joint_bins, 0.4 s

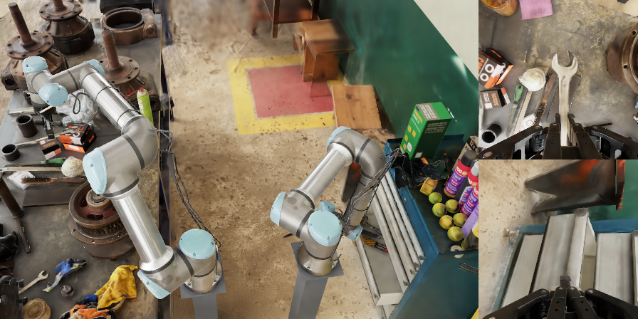R joints 43 -5 109 -74 111 -78, 353 -551 277, 27 -83 -48, 16 -46 88, 0. L joints 122 -63 58 -87 -82 -72, 497 727 991, -4 13 -99, -97 -24 1, 13. Camera -790 202 2138, 67 -10 -73, -15 -99 0

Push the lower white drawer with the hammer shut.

116 127 124 131 118 122 0 128 128 128 128 128 128 0
